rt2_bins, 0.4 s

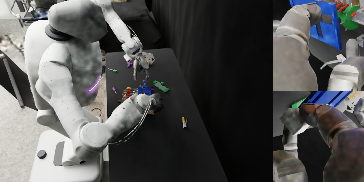R 435 -90 170, -3 54 -84, -99 9 10, 13, tips -42 -84 194, -41 -105 195, -24 -78 97, -5 -82 91, 16 -87 80. L 385 92 179, -35 -63 -69, 85 10 -52, 48, tips -50 67 199, -48 124 199, -25 77 99, -5 79 94, 14 83 85. Camera 259 -829 1058, 8 68 -73, 99 -12 0

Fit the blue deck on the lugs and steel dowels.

0 128 132 124 127 128 131 255 128 128 128 128 128 128 128 128 128 128 128 128 128 128 128 128 128 128 128 128 128 121 128 128 128 128 128 128 128 128 128 128 128 128 128 128 128
